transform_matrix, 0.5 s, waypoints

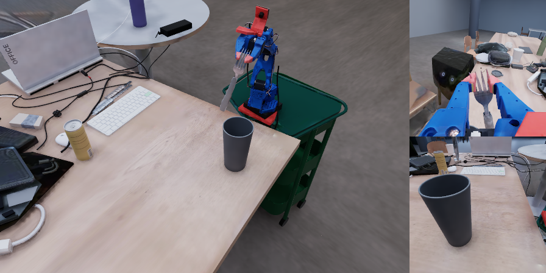R 234 101 355, 92 39 0, 38 -91 13, 22. Camera 745 517 724, -49 -53 -69, -73 68 -1
matrix: -0.053 0.384 0.922 0.234 0.118 -0.914 0.388 0.101 0.992 0.129 0.004 0.355; gripper: 0.022

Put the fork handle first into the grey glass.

matrix: -0.076 0.404 0.912 0.235 0.044 -0.912 0.408 0.110 0.996 0.071 0.051 0.352; gripper: 0.000
